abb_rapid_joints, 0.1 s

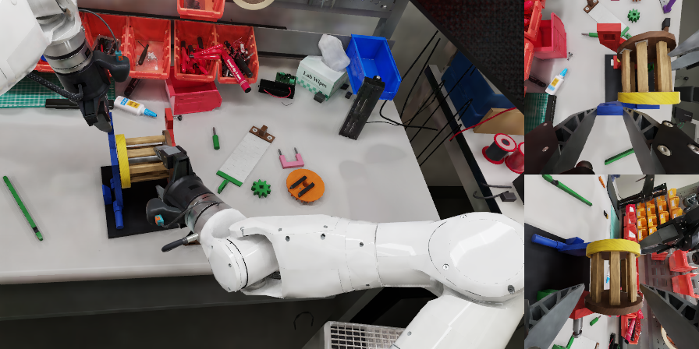R joints 34 -54 -44 -127 43 31 -23, 500 55 155, 74 55 -37, 38 11 92, 82. L joints -28 -70 37 -38 -50 27 -88, 579 173 184, 6 -24 -97, -96 -27 1, 34. Camera -15 -8 858, 60 -15 -79, 0 -98 18
T_ROB_R: MoveAbsJ [33.9,-54.1,-44.1,-127.0,43.5,31.2,-23.4], vmax, fine, tool0;
T_ROB_R: g_MoveTo 82.3;
T_ROB_L: MoveAbsJ [-28.1,-69.8,37.2,-37.7,-50.5,26.6,-87.8], vmax, fine, tool0;
T_ROB_L: g_MoveTo 34.0;

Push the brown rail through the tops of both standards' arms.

T_ROB_R: MoveAbsJ [39.4,-47.7,-47.3,-132.4,41.9,30.1,-19.8], vmax, fine, tool0;
T_ROB_R: g_MoveTo 82.8;
T_ROB_L: MoveAbsJ [-27.5,-71.1,37.5,-35.7,-50.2,26.3,-88.9], vmax, fine, tool0;
T_ROB_L: g_MoveTo 0.0;
